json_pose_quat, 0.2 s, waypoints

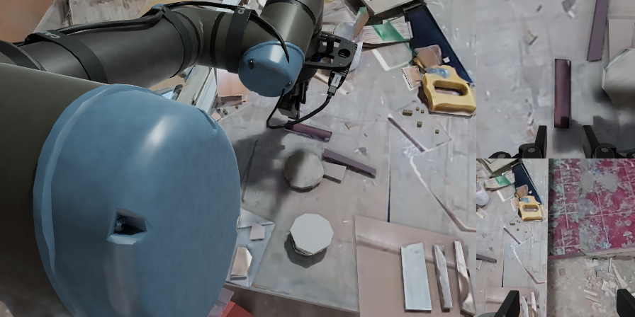R 372 -321 430, 47 2 -88, 1 -100 -2, 88. L 563 98 83, 0 0 -100, -99 14 0, 37. Camera 77 -2 767, 44 23 -86, 25 -96 -13
{"right": {"position": [0.372, -0.321, 0.430], "rotation": [0.010, -0.970, -0.004, -0.243], "gripper": 0.088}, "left": {"position": [0.563, 0.098, 0.083], "rotation": [0.001, -0.656, 0.755, 0.000], "gripper": 0.037}}

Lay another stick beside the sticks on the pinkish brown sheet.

{"left": {"position": [0.561, 0.085, 0.070], "gripper": 0.036}}
